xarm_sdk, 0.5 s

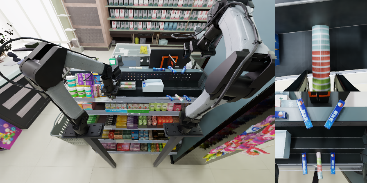R 275 -328 311, 48 -1 -88, -1 -100 0, 98. L 223 151 35, 7 -1 -100, -13 -99 0, 31. Camera -246 -11 559, 71 -2 -71, -2 -100 1
right.set_servo_cartesian([274.7, -328.0, 311.2, 179.8, -28.6, -0.8])
right.set_gripper_position(849)
left.set_servo_cartesian([222.6, 151.0, 34.6, 179.9, -4.2, -7.3])
left.set_gripper_position(268)

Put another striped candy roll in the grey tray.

right.set_servo_cartesian([274.6, -327.9, 311.3, 179.8, -28.6, -0.8])
right.set_gripper_position(850)
left.set_servo_cartesian([225.5, 150.0, 33.8, 180.0, -4.2, -7.3])
left.set_gripper_position(84)
